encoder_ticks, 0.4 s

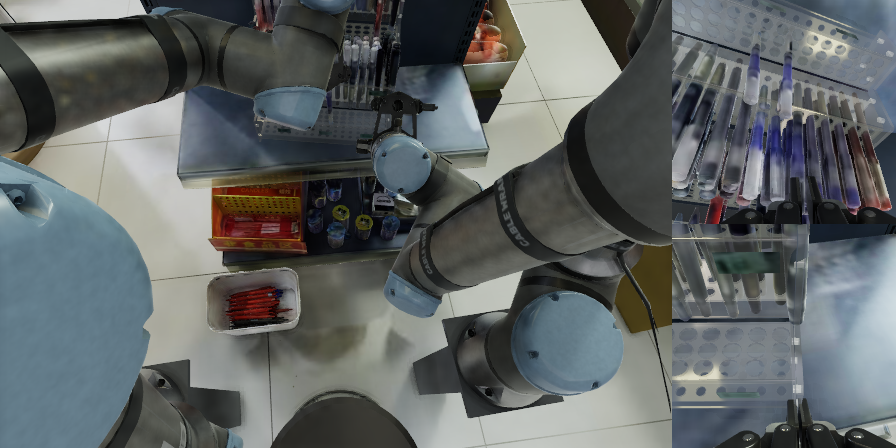R joints -37 -104 -153 6 52 60, 451 -197 581, 65 -16 -74, -23 -97 1, 4. L joints -119 -105 -108 -25 111 150, 559 -42 759, 61 8 -79, -12 99 1, 8. Camera -21 -15 1250, 41 -6 -91, -15 -99 0
1631,866,308,2115,2641,2733,4,698,856,822,1761,3309,3760,8

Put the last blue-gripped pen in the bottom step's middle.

1631,866,308,2115,2641,2733,0,695,916,889,1633,3312,3755,0
